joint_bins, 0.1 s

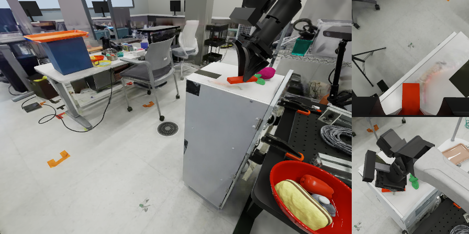R joints 4 127 122 -62 -23 -43, 489 71 38, 33 42 -85, 78 -62 0, 25. Camera 361 544 226, 52 -58 -63, -75 -67 -1

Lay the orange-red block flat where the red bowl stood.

128 131 132 130 134 140 0
